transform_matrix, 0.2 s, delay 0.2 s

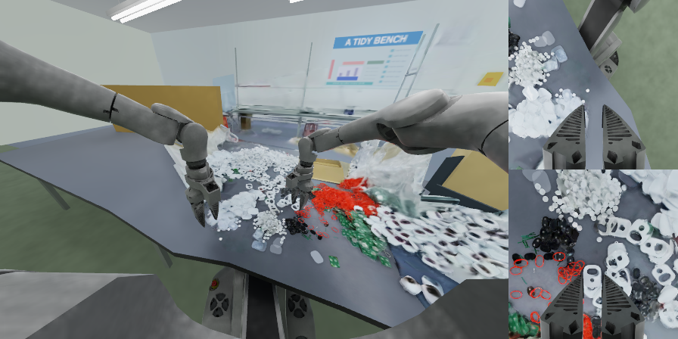R 344 -204 17, 0 0 -100, 86 51 0, 45. L 154 201 111, 0 0 -100, -68 73 0, 42. Base. Camera -239 28 561, 87 0 -50, 1 -100 1
right matrix: -0.506 0.863 -0.003 0.344 0.863 0.506 0.002 -0.204 0.003 -0.002 -1.000 0.017; gripper: 0.045
left matrix: -0.729 -0.684 0.001 0.154 -0.684 0.729 -0.004 0.201 0.002 -0.004 -1.000 0.111; gripper: 0.042
base: 0.000 0.000 0.000

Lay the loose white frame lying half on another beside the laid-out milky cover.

right matrix: -0.506 0.863 -0.003 0.344 0.863 0.506 0.002 -0.204 0.003 -0.002 -1.000 0.018; gripper: 0.034
left matrix: -0.729 -0.684 0.001 0.155 -0.684 0.729 -0.004 0.201 0.002 -0.004 -1.000 0.111; gripper: 0.043
